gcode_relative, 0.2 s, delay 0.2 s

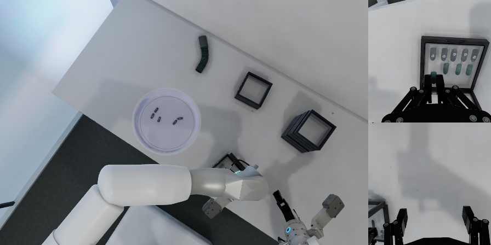R 469 -225 98, 36 12 -93, -30 -92 -24, 72. L 450 -62 43, 1 0 -100, 21 98 0, 6. Camera 397 95 1158, 11 7 -99, 53 -85 0

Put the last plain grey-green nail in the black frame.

T2 G91 G1 X-0.3 Y-1.3 Z-4.1 A-0.1 B0.1 C-1.4 S4.5
